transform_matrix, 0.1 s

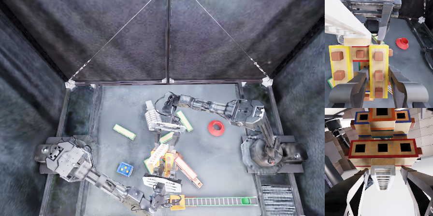R -10 27 216, -97 20 -14, -24 -94 25, 50. L -71 3 197, 76 -32 -56, -20 -94 27, 31. Camera -188 18 1056, 40 2 -92, 0 -100 -2
right matrix: 0.083 -0.235 -0.968 -0.010 -0.278 -0.939 0.204 0.027 -0.957 0.252 -0.143 0.216; gripper: 0.050
left matrix: 0.616 -0.195 0.763 -0.071 0.099 -0.942 -0.321 0.003 0.781 0.273 -0.561 0.197; gripper: 0.031

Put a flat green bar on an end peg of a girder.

right matrix: 0.103 -0.226 -0.969 -0.011 -0.294 -0.937 0.188 0.027 -0.950 0.265 -0.163 0.204; gripper: 0.056
left matrix: 0.599 -0.179 0.781 -0.058 0.127 -0.941 -0.313 0.002 0.791 0.286 -0.541 0.206; gripper: 0.000
